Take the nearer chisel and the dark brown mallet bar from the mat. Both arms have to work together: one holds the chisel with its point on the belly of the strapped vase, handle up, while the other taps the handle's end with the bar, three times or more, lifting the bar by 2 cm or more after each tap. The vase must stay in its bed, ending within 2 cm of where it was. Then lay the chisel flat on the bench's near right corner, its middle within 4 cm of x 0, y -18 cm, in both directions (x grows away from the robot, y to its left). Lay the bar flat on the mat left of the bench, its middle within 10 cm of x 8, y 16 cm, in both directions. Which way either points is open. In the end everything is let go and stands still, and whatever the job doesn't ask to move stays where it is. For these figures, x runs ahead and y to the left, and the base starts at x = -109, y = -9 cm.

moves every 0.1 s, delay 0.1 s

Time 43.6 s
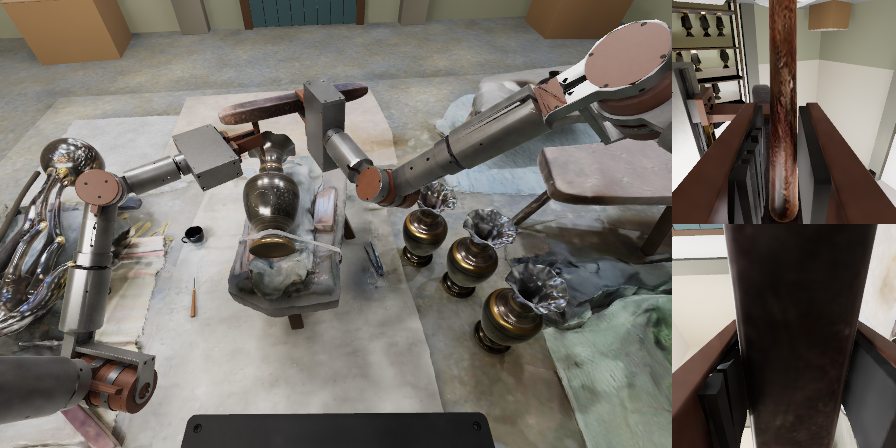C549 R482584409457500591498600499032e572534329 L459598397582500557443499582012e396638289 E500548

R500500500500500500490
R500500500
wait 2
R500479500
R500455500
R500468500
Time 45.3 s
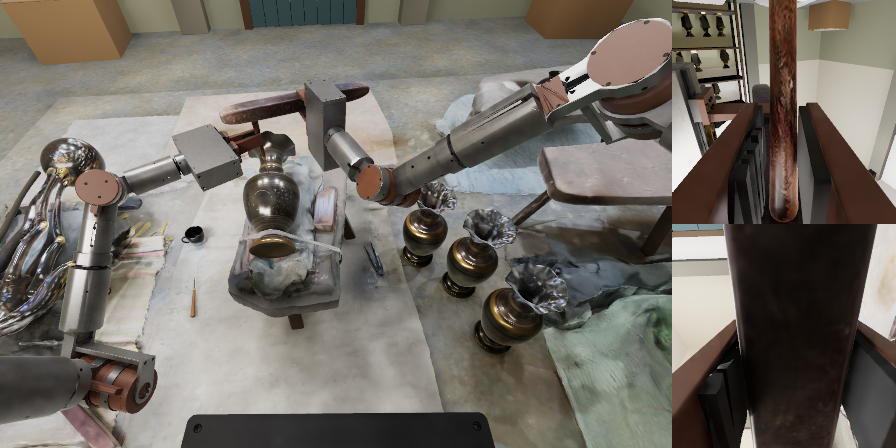C549 R482584409458501591498600498032e572534329 L459598397582500557443499582012e396638289 E500548

R500505500
hold
R500477500
R500453500
R500466500
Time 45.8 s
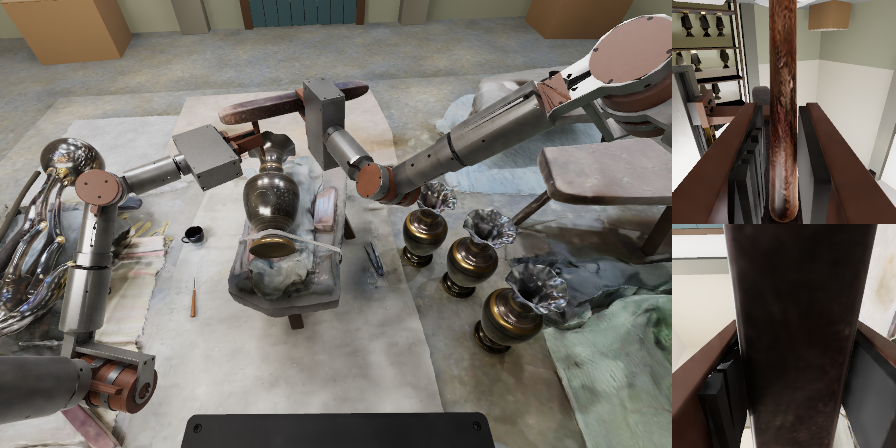C549 R482581409457502590500600498032e573533329 L459598397582500557443499582012e396638289 E500548

R500487500
R500505500
R500512500
R500515500
R500515500
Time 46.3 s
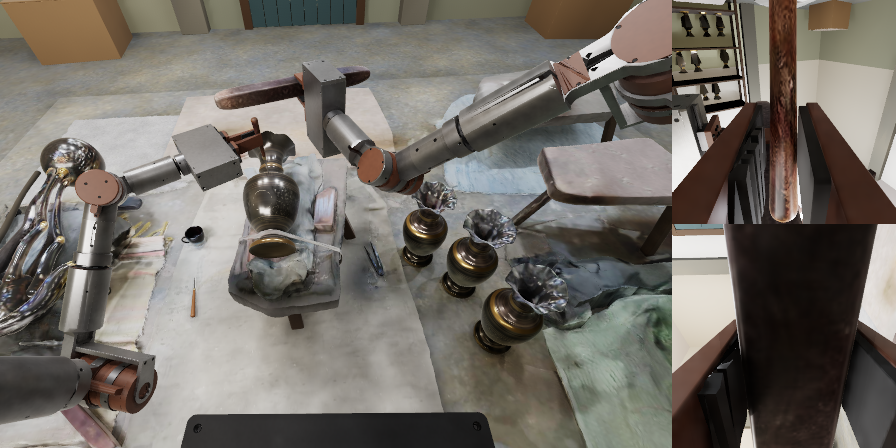C549 R482577409458501591499600498032e574529328 L459598397582500557443499582012e396638289 E500548

R500515500
R500515500
R500515500e501515504
R500515500e501515504
R500511500
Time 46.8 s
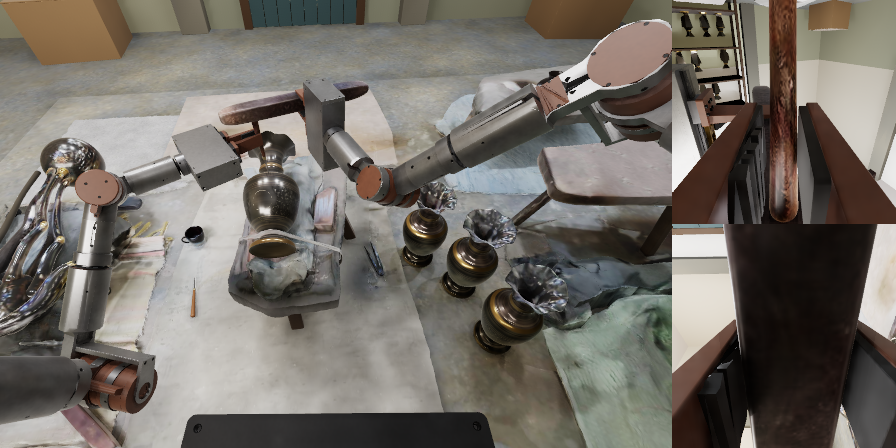C549 R482584409457501590499600499032e573535330 L459598397582500557443499582012e396638289 E500548

R500505500
hold
R500477500
R500453500
R500467500
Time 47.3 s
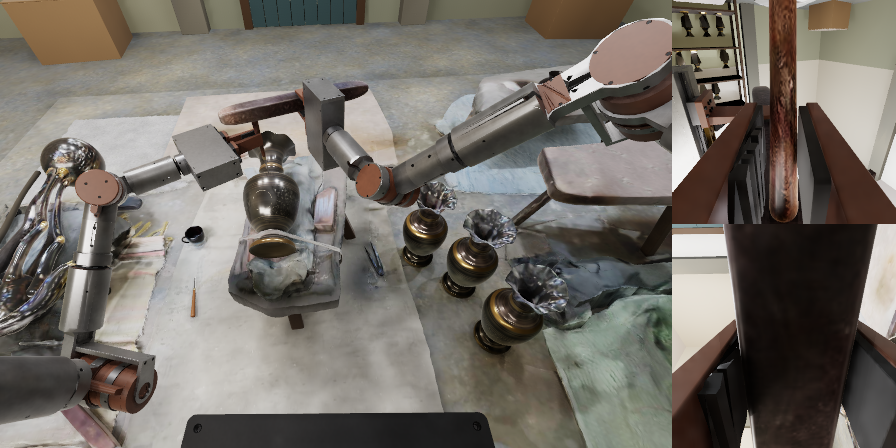C549 R482581409457502590500600498032e573534330 L459598397582500557443499582012e396638289 E500548

R500487501
R500505500
R500512500
R500515500
R500515500
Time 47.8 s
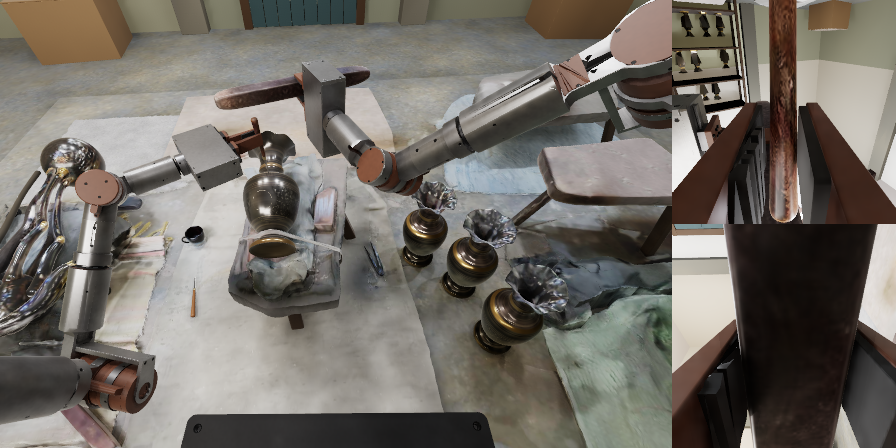C549 R482577409458501591499600498032e575530329 L459598397582500557443499582012e396638289 E500548

R500515500
R500515500
R500514500
R500514500
R500511500
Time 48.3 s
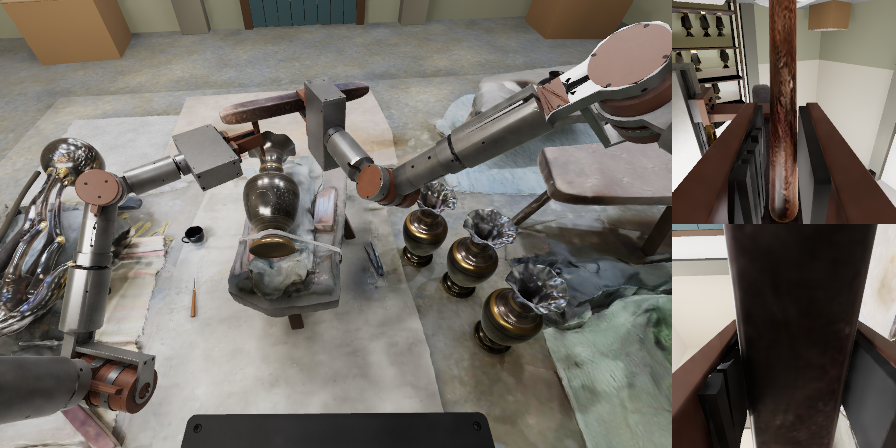C549 R482584409458501591498600498032e573535330 L459598397582500557443499582012e396638289 E500548

R500505499
R500502500
R500480501
R500459500
R500470500
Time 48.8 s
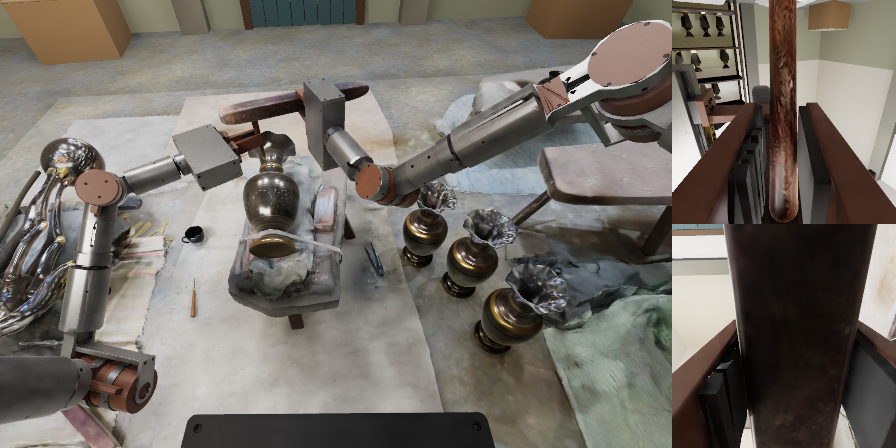C549 R482581409457502590500600498032e573534330 L459598397582500557443499582012e396638289 E500548

R500491500
hold
hold
hold
hold
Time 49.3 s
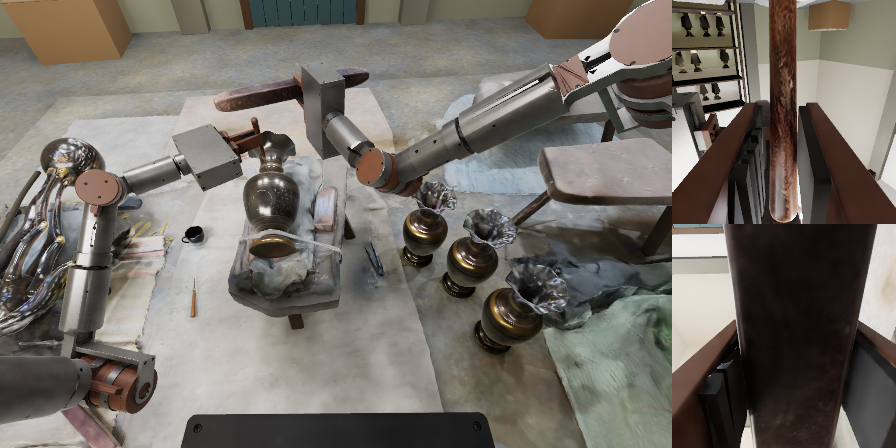C549 R482576409457502590499600498032e576528329 L459598397582500557443499582012e396638289 E500548

hold
R519489494 L500490500
R538477487 L500478500
R545470488495498495490 L506472487503505506490
R544470487489495489490 L513471474506510512490
R544469486488494488490 L514472471507512513490
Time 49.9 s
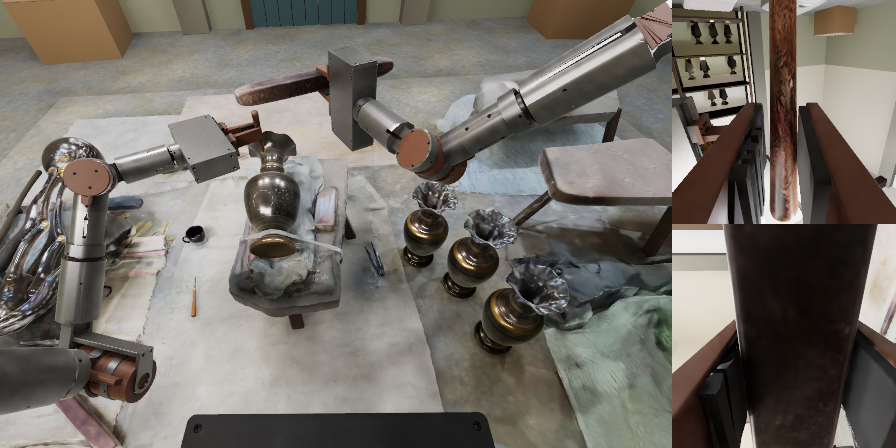C549 R496569403455511588506599491032e590515326 L461591393585506553447495585012e394635294 E500548

R546466487489494488490 L515471470507512514490
R545468487489494488490 L514471471507511514490
R545469487489494488490 L514472471507511513490
R544469487489494488490 L514472471507512513490e503471531
R545465487489494488490 L515471470507512514490e508466533
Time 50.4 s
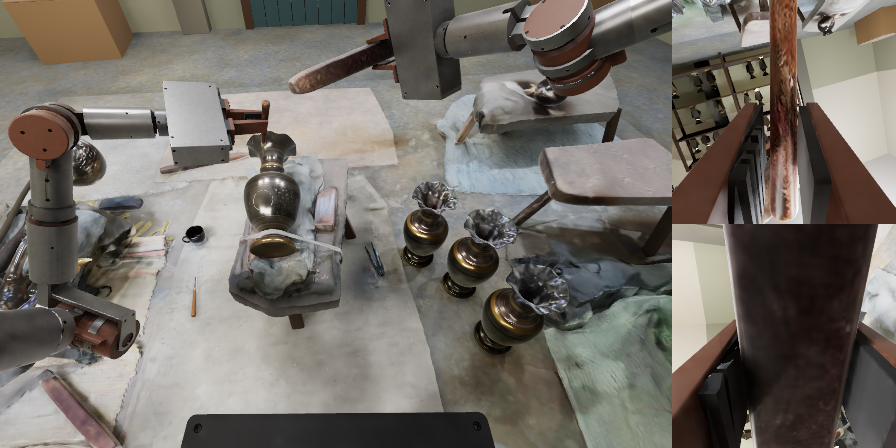C549 R519555395450542575532590471032e613487305 L469577377591524534472473592012e387622310 E500549

R545468486489494488490 L515469471507511512490
R545464488491495488490 L516470469507512513490
R546466488491495487490 L515471469507512514490
R546467488490494486490 L515471470507512514490e516452528
R527480495495497492490 L509482483504507507490e514473514
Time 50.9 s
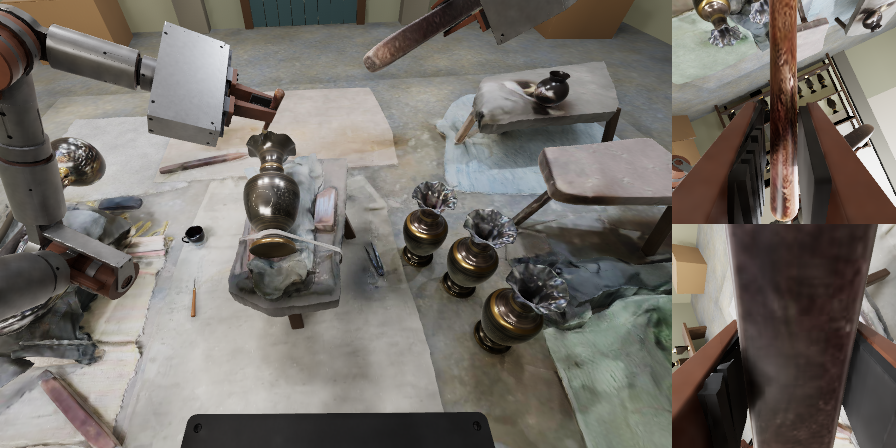C549 R543539387454569556555571457032e608470277 L477562360588545518502459591013e390602326 E500549

R507493501 L504492495
hold
hold
hold
hold
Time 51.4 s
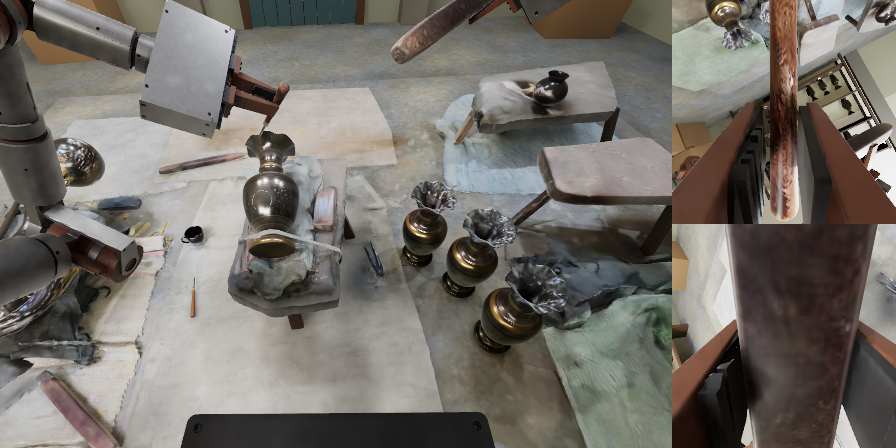C549 R548536386457572554559568456032e606469275 L479558357587547515508457590013e393596329 E500549

L503506501501501502490e501500500
L511522502502503507490e505502500
L522543502503506512490e510505498
L530564501504510517490e514507497
L533581496506514522490e518508496
L533595490508517526490e522509495
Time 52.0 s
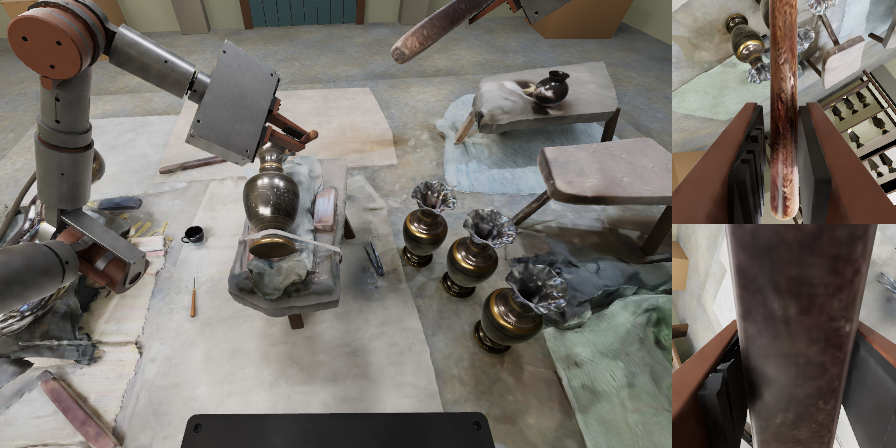C549 R548537386457572554559568456032e606469275 L488580358576564509528455585012e398598328 E500549

L528604484509521529490e525510493
L520606480510524530490e526511492
L511601476511526529490e526511490
L502596475511527528490e525511489
L495582478510527525490e523510489
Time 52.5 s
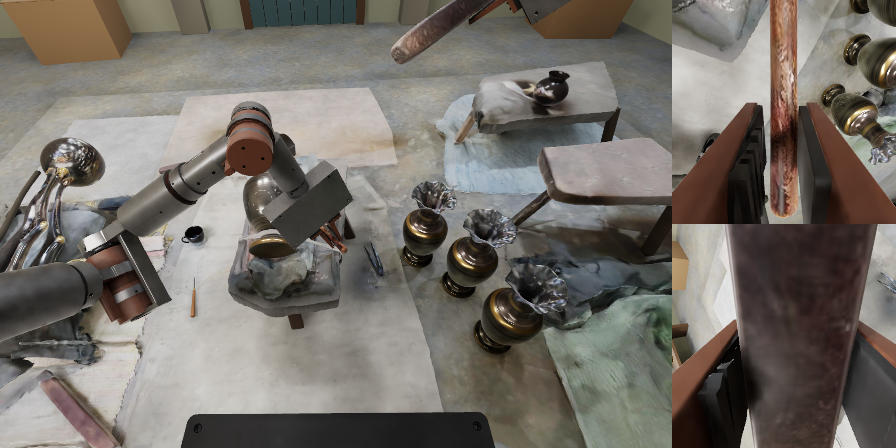C549 R548537386457572554559568456032e606469275 L498635349534594501580471552012e411603324 E500549

L490570481509525524490e521508490
L490553486508521519490e518507491
L492536490506516514490e513505492
L494521494503509509490e508503495
L498508498501503503490e503501498
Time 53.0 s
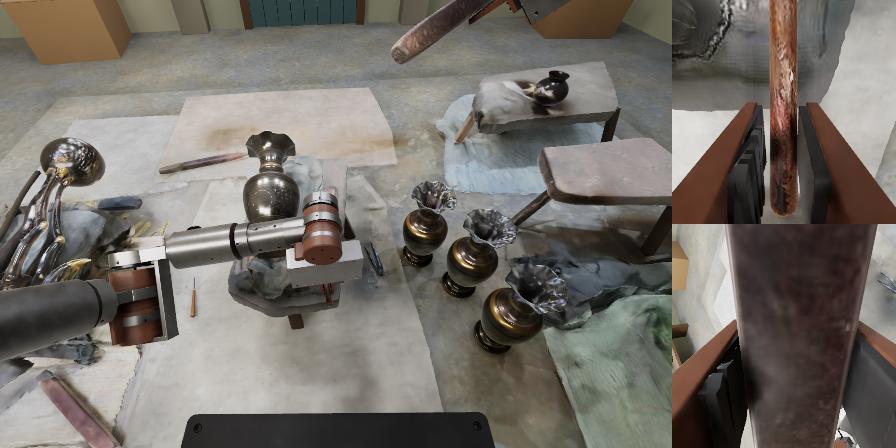C549 R548537386457572554559568456032e606469275 L494664342499600509599499513013e420607320 E500549

hold
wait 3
L501503505
L501507509
L500507510e505511490
L500506509e507515487
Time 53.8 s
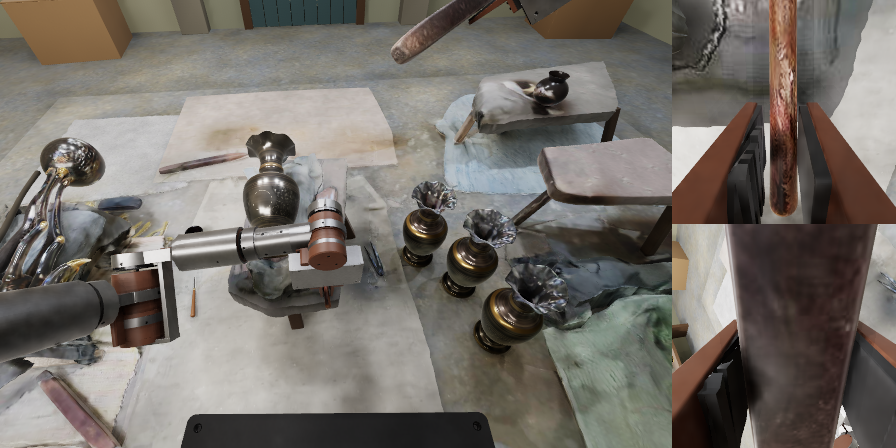C549 R548536386457572554559568456032e606469275 L493667344498600510599501511013e421607319 E500549

L501507507
L501504504
L500503504
L500505505e505509491
L499505505e506511489
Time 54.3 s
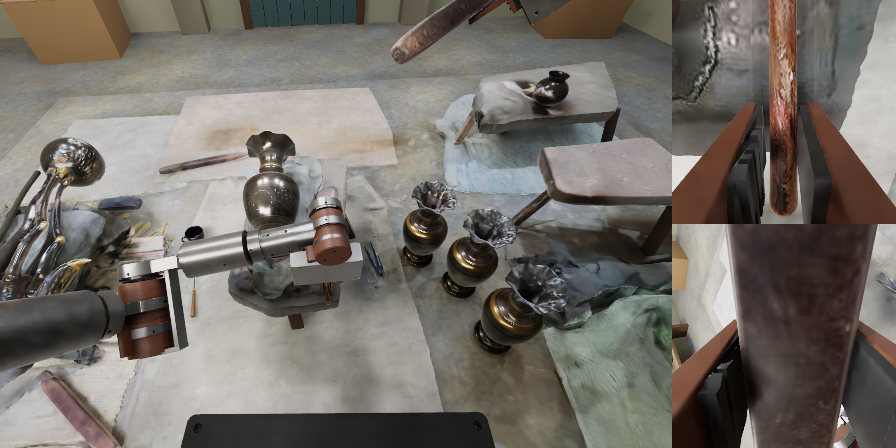C549 R548536386457572554559568456032e606469275 L493670348498600510599501511013e423610316 E500549

L501504502
L500504501
L500502500500500500519
L500500500500500500519
L500501500500500500508
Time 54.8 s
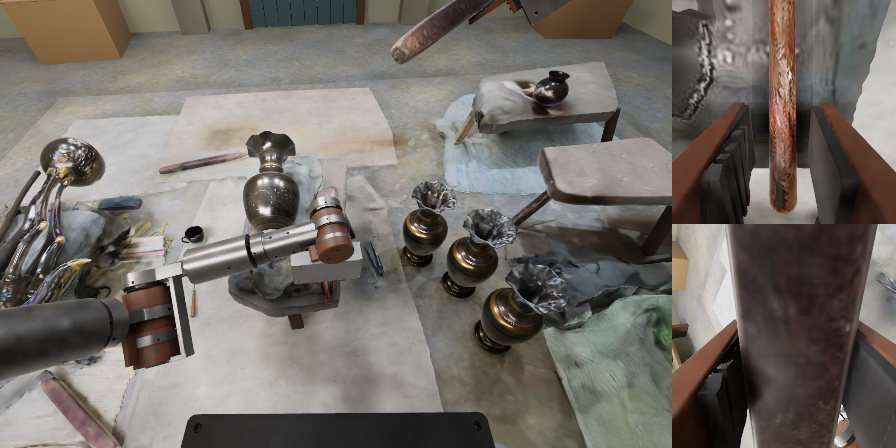C549 R548536386457572554559568456032e606469275 L493671348498600509599501512027e425612314 E500549

hold
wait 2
L500488498
L501476496
L501485498
L501497500e502503497
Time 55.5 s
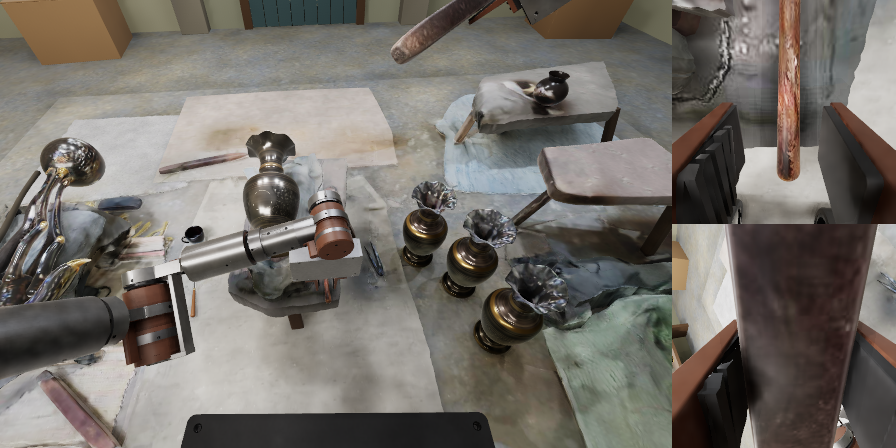C549 R548536386457572554559568456032e606469275 L493666347497600509599501511031e425612314 E500549

hold
hold
hold
L487481500503502500540
L474462500505504500540
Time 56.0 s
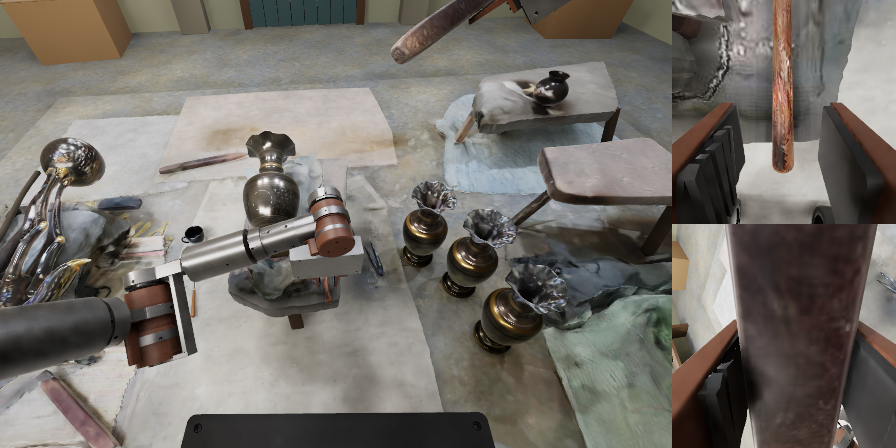C549 R548536386457572554559568456032e606469275 L493664347498599510599501511041e424612314 E500549

L471456501506504500521
L471456501506503500500
L472457501505503500500
L472456501505504500500
L472455501506504500500
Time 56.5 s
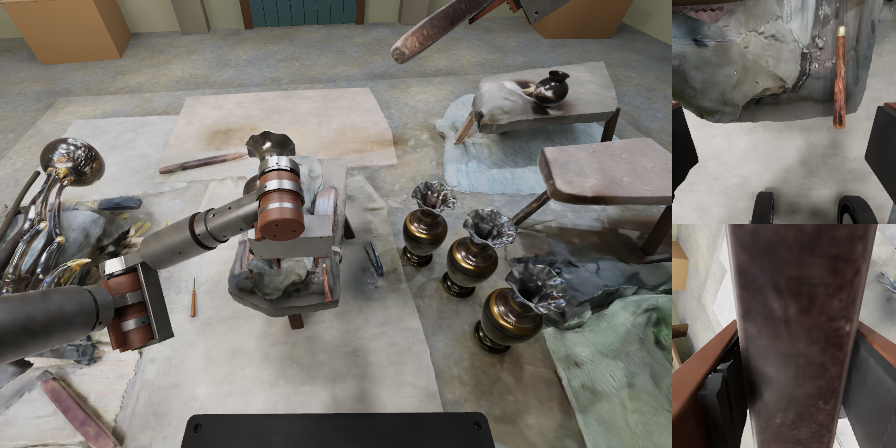C549 R548536386457572554559568456032e606469275 L477641347498598520600501504072e415610319 E500549

L471455500506504500500
L485475500504502499500
L497494501
hold
hold
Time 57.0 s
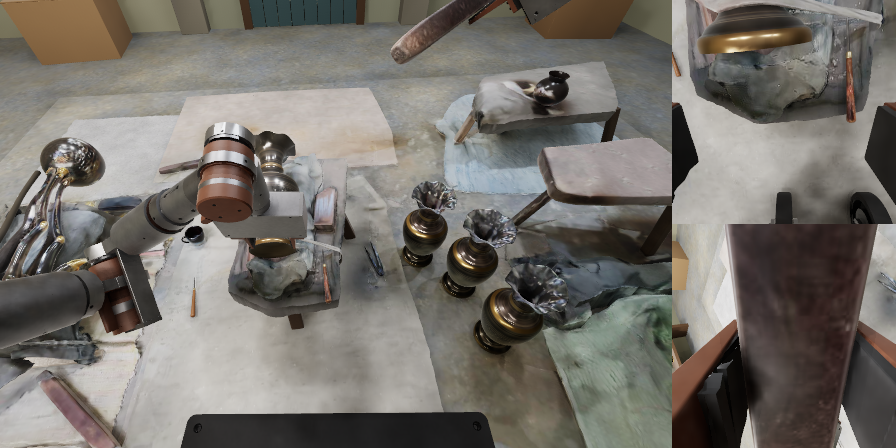C549 R548536386457572554559568456032e606469275 L469626347500596526600501500072e410606323 E500549

hold
B502504505
B504508511
B506513515
B507516518
B508518520
B508518520
B508518520
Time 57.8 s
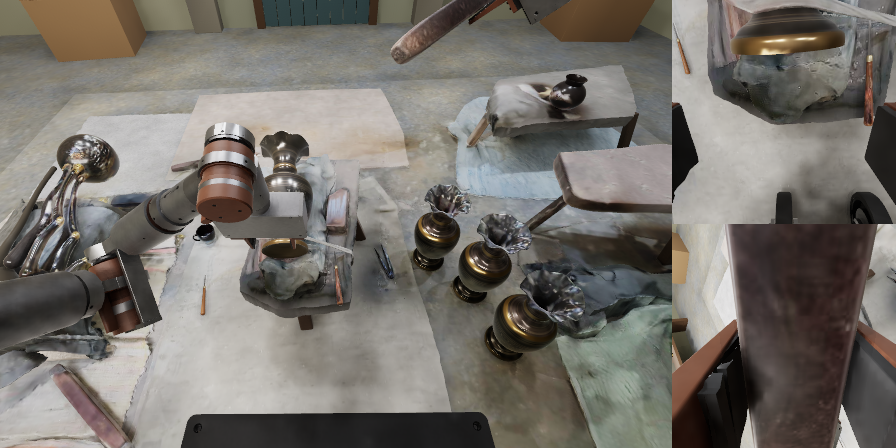C549 R548536386457572554559568456032e606469275 L469626347499596526600501500072e411606323 E500549

B508518521
B507518521
B507518521
B507518521
B508518520
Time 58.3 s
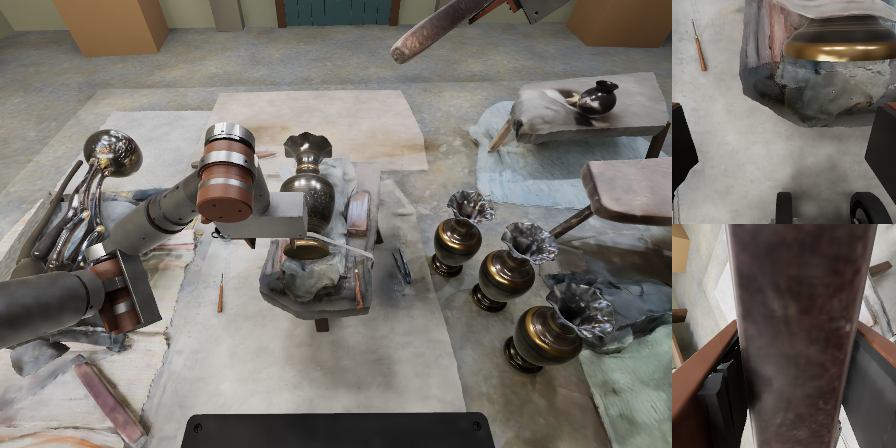C549 R548536386457572554559568456032e606469275 L469626347499596526600501500072e411606323 E500549

B508518520
B508518521
B508518521
B507518521
B507518521
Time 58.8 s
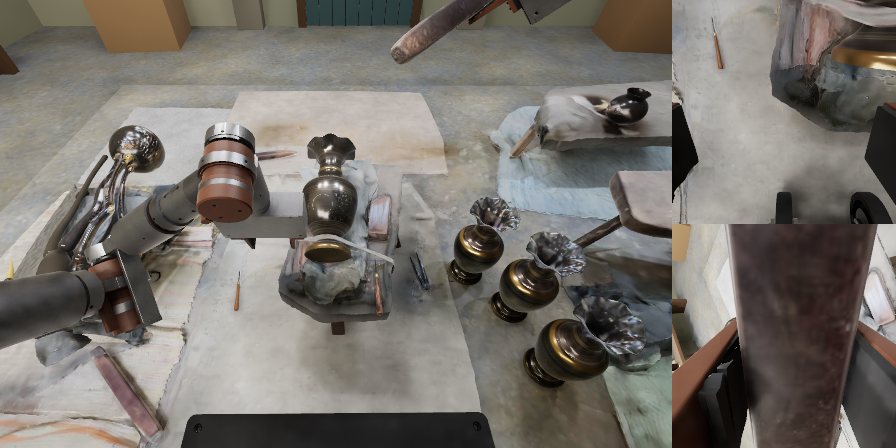C549 R548536386457572554559568456032e606469275 L469626347499596526600501500072e411606323 E500549

B507518521
B508518520
B508518520
B508518520
B508517521
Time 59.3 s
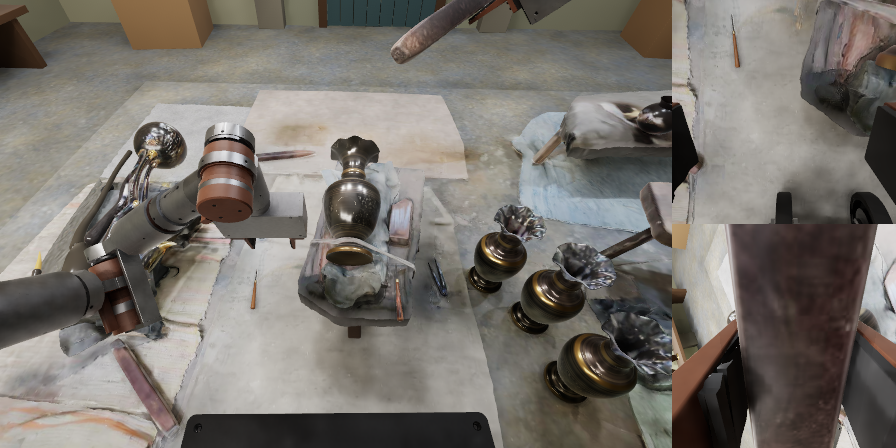C549 R548536386457572554559568456032e606469275 L469626347499596526600501500072e411606323 E500549

B507517521
B507517521
B507518521
B508518521
B508518520
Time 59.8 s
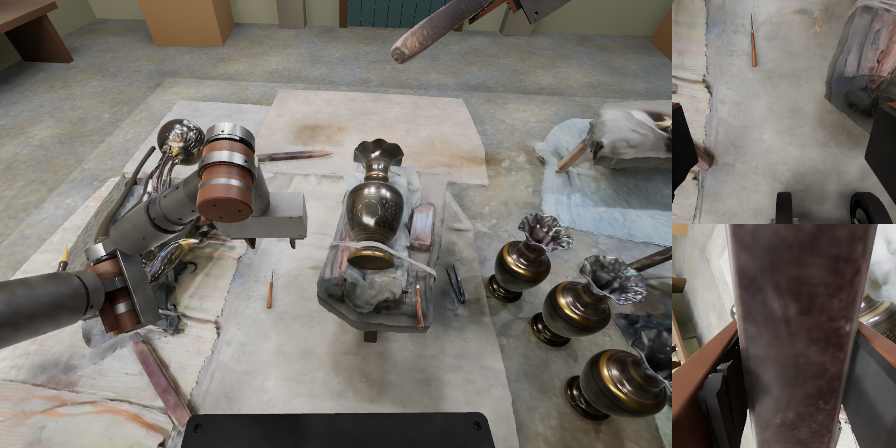C549 R548536386457572554559568456032e606469275 L469626347499596526600501500072e411606323 E500549

B508518520
B508518520
B508518521
B508518521
B508518521
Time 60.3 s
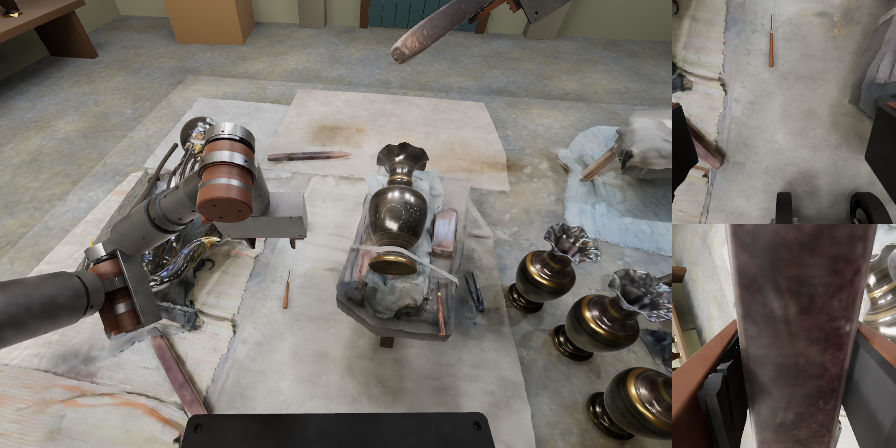C549 R548536386457572554559568456032e606469275 L469626347499596526600501500072e411606323 E500549

B508518521
B508518521
B507517521
B507517520
B507517520
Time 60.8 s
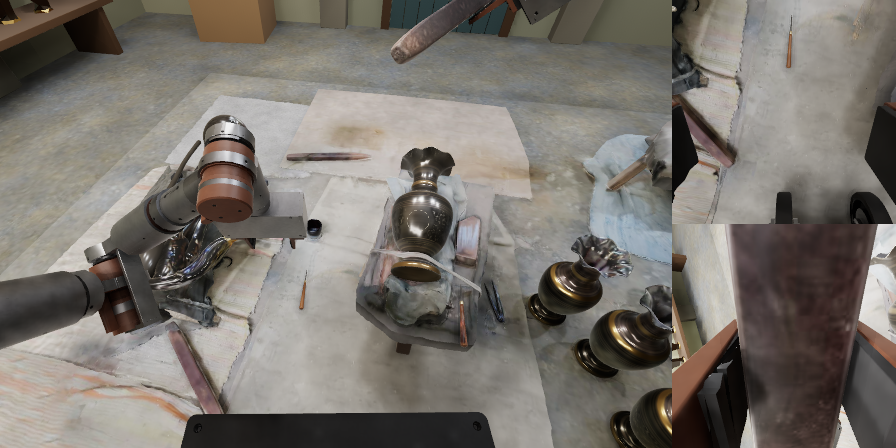C549 R548536386457572554559568456032e606469275 L469626347499596526600501500072e411606323 E500549

B508518520
B508518521
B508518521
B508518521
B508518521
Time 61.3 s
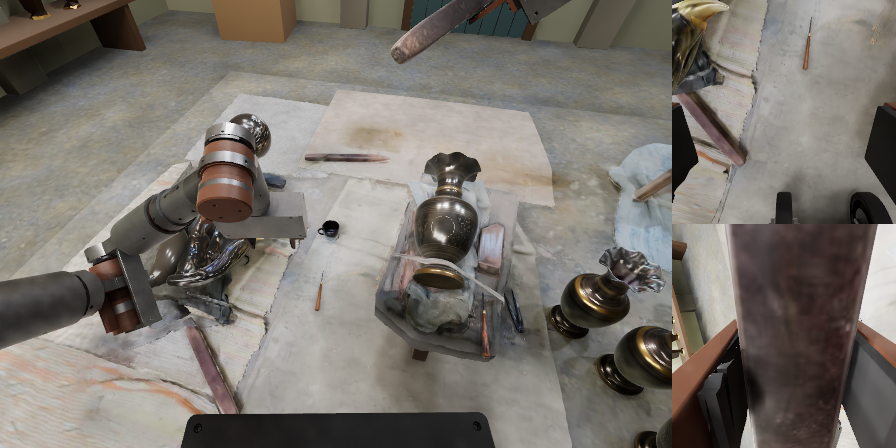C549 R548536386457572554559568456032e606469275 L469626347499596526600501500072e411606323 E500549

B508517521
B508517521
B508517520
B508518520
B508518520
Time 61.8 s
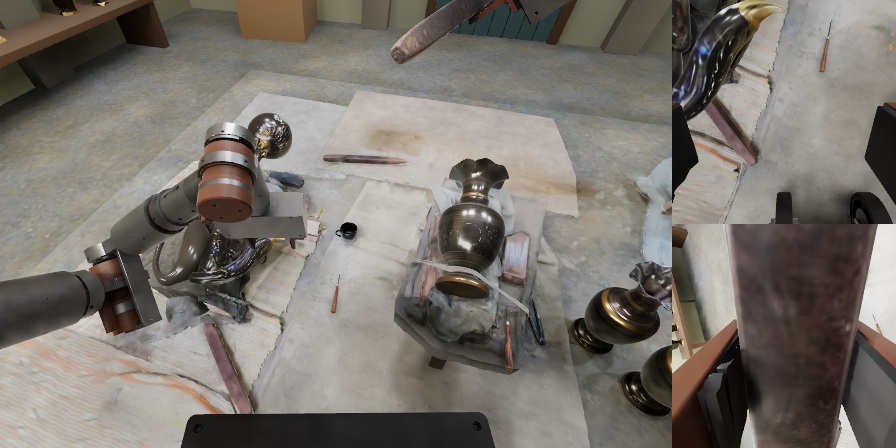C549 R548536386457572554559568456032e606469275 L469626347499596526600501500072e411606323 E500549

B508518521
B508518521
B508517521
B507517521
B507517520
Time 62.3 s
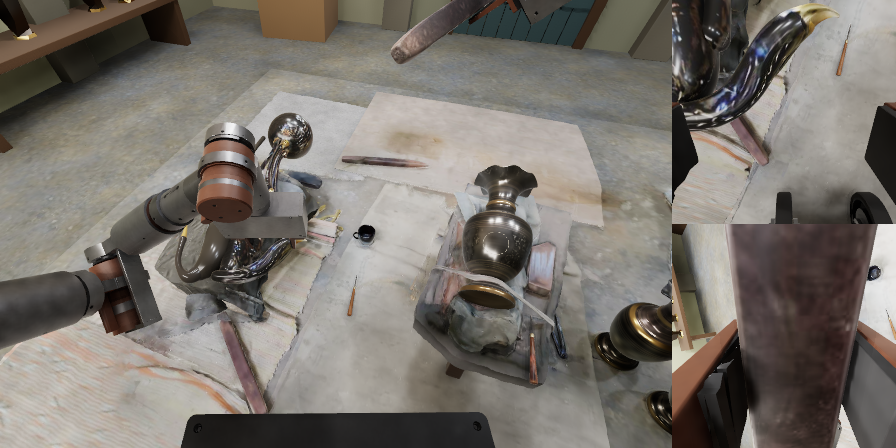C549 R548536386457572554559568456032e606469275 L469626347499596526600501500072e411606323 E500549

B507518521
B508518521
B508518521
B506513515
B504509510
